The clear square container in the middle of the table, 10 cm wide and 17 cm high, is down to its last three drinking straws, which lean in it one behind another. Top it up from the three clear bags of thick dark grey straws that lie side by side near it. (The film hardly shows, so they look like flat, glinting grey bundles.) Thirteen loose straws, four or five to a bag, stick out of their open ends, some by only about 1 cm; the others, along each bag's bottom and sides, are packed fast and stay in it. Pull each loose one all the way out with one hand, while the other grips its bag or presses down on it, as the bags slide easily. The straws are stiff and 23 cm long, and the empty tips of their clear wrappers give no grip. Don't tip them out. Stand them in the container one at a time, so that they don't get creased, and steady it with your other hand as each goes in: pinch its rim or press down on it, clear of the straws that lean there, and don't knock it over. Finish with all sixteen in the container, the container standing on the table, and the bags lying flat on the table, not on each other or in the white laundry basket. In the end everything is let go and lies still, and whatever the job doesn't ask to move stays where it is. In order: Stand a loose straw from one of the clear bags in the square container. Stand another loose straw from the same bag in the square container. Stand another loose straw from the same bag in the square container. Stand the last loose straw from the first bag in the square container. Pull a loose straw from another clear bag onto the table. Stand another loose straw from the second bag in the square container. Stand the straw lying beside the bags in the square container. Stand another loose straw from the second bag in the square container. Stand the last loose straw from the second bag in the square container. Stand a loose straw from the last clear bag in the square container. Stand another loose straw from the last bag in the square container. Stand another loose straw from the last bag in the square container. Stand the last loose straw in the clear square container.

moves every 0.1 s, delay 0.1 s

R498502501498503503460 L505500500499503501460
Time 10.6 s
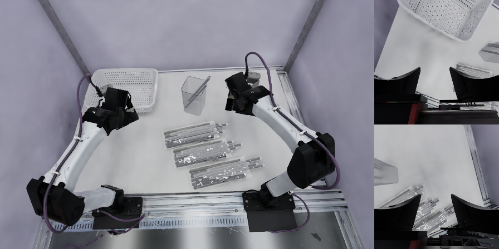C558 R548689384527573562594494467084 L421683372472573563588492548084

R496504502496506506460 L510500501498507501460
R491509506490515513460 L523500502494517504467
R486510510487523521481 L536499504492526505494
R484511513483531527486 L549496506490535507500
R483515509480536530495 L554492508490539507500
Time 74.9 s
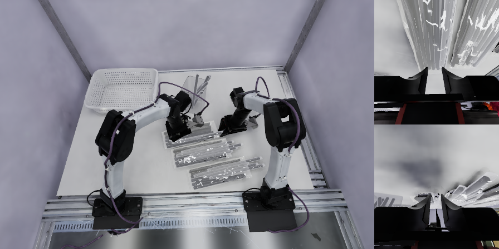C558 R527729378476597497520501402026 L474724373516599504527499404040

L500503500
R500499499499500500473 L500503500
R500500499499500500473 L500503500
R500499499499500500484 L500503500
R500499499499500500492 L500503500
R500499499499500500492 L500503500
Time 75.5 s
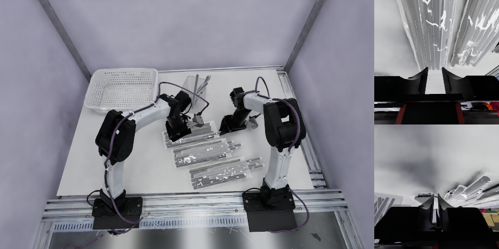C558 R527729378476597496519501402009 L474724373516599504527499404040

R500499500500500500492 L501503500
L500503500
L500503500
R508498503 L500503500
R517497505 L500503500
R541495510 L500503500
R562493515501499499492 L500503500
R580488518504498496492 L500503500
R586485518506495494492 L500503500
R580471515515492489492 L500503500
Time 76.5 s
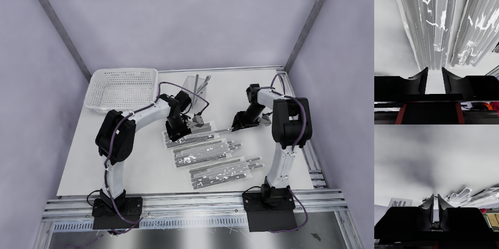C558 R549727384479598499514502401009 L474724373516599504527499404040

R575458514522490485492 L500503500
R561439511530487480492 L500503500
R551419512538485476492 L500503500
R533409509539482478492 L500501500
R520408506536481480492 L500499501
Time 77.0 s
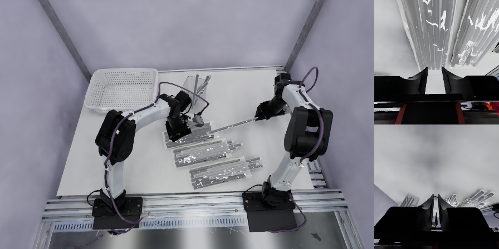C558 R569706388495595529527530408009 L474724373516599504527500404040

R510411503530481484492 L500491501501498499500
R504411503528481486492 L500483501502496497500
R499405503528480487492 L501459501506489493500
R495401499528479488492 L501435502509482489500
R490400498530478488492 L501405502514475484500
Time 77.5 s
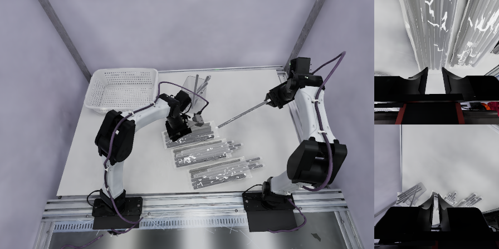C558 R571674388500581559549551430009 L475720373518598507533501406040

R485401498531476489492 L499386503517471481500
R480406501534473488492 L500379510519467479500
R476408504537470487492 L499382516519464478500
R472416509541469485492 L500402532518463478500
R468419513545468485492 L501419546518462478500
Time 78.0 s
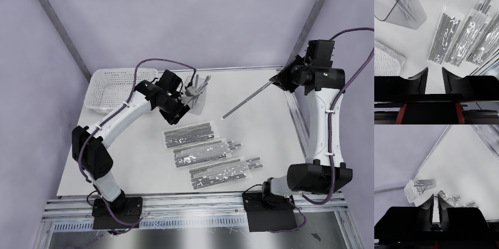C558 R565645388488558580569563465009 L478681379536585538564507424040

R465421517548467484492 L504442569519463478500
R465423519550467484492 L510457589521464477500
R465427519551467484492 L518478603519468480500
R464429518551467484492 L522491609517471482500
R464428515552468484492 L524499598513479487500
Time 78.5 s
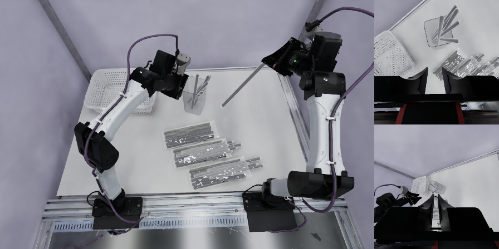C558 R553624395458518589579556525009 L483675411530570565590501457040

R464427513552469484492 L522504585510486491500
R471440510544475486492 L515498560508491494500
R478453507536480488492 L509493542506494496500
R486463500527487491492 L500485521505496498500
R491467495522492493492 L496479511505496498500
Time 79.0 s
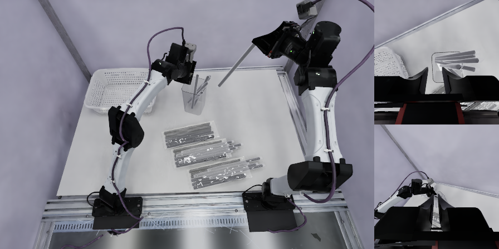C558 R545613401438496579572537558009 L490682431529566569593498463040

R494471492518496495492 L493480504504497499500
R496473493516497495492 L492480503504497499500
R498476493514498496492 L492480503504497499500
R498477493513498496492 L492480503504497499500
R499479494512499497492 L493484503503497499500
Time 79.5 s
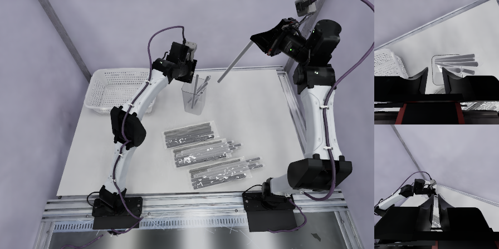C558 R544610400435491576571530564009 L489682431528566570593498464040

R500482495510500497492 L495489503502497500500
R500486495507500498492 L497502501500498500500
R500491496504500499492 L499515500497499501500
R500495496 L500529499495500502500
R500499498 L500535500493500503500
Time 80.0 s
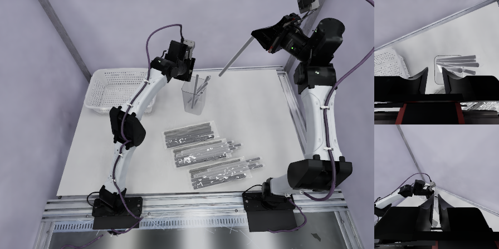C558 R543606399434486574571523567009 L488683431527567570594498466040

L500536500493500503500
R501503501 L501531501495500502500
R501503501 L501524500496500501500
R501503501 L502519500497500501500
R500503501 L502513501
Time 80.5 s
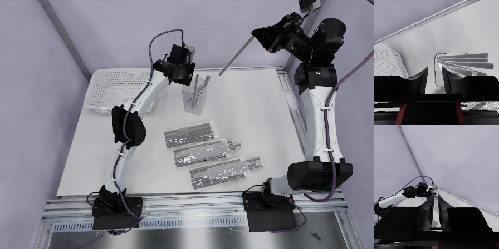C558 R543605399434486574571523567009 L487689431525570567594499467040

R500503501 L503511502
R500503501 L503511502
R500503501 L503511502
R500503501 L503511502
R500503501 L502510501
R500502501 L502508500
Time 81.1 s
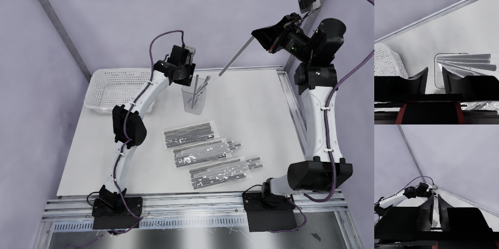C558 R543606399434486574571523567009 L488691431524571566594498467040

L501504500
hold
L501498500
hold
hold
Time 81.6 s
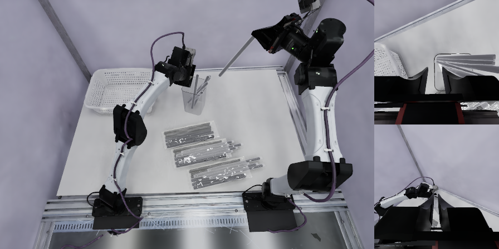C558 R543606399434487574571523567009 L488692432524571566594499467040

hold
R493501506 L501499499500501500460
R485502512 L500499499500501500460
R466503526500500499492 L500499499500501500474
R452505540500501498492
R443510551501503497492
